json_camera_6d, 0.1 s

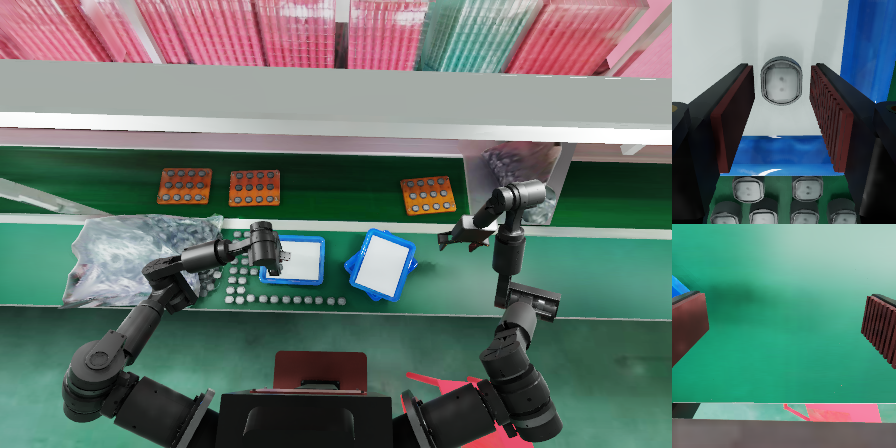R 386 80 1216, -2 39 92, 100 4 0, 86. L -200 147 1300, -2 38 93, -4 93 -38, 34. Camera 1286, 2 -38 -93
{"right": {"position": [0.386, 0.080, 1.216], "rotation": [0.037, -0.922, 0.386, 0.999, 0.041, 0.001], "gripper": 0.086}, "left": {"position": [-0.200, 0.147, 1.300], "rotation": [0.999, 0.045, 0.002, -0.041, 0.925, -0.377], "gripper": 0.034}}

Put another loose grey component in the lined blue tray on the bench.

{"right": {"position": [0.386, 0.080, 1.216], "rotation": [0.036, -0.922, 0.386, 0.999, 0.040, 0.002], "gripper": 0.086}, "left": {"position": [-0.201, 0.141, 1.284], "rotation": [0.999, 0.045, 0.001, -0.041, 0.925, -0.377], "gripper": 0.035}}
